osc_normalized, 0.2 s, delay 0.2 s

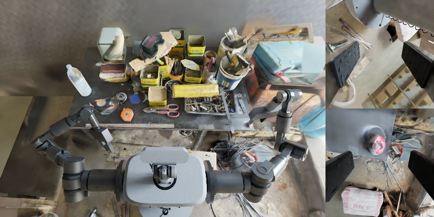R 417 -605 86, 0 0 -100, 18 -98 0, 70. L 235 366 18, -56 -34 -75, -35 -73 59, 56. Camera -109 -4 1235, 47 2 -88, 1 -100 -1

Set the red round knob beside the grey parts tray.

[0.000, 0.000, 0.000, 0.000, 0.000, 0.000, -0.45, -0.008, -0.006, 0.001, -0.004, -0.004, -0.001, -0.14]
